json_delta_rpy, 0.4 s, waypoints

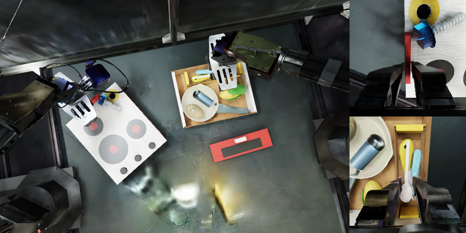R 295 -98 56, 1 3 -100, 100 2 1, 14. L 258 293 80, -1 1 -100, -86 -51 1, 8. Camera 131 54 767, 7 -2 -100, -19 -98 0

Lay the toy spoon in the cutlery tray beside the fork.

{"right": {"position": {"x": -1.4, "y": -3.5, "z": -0.3}, "rotation": {"roll": -1.4, "pitch": 0.4, "yaw": 0.1}}, "left": {"position": {"x": -17.8, "y": 5.4, "z": 2.2}, "rotation": {"roll": -0.4, "pitch": -0.8, "yaw": 16.3}, "grip": 0.00}}
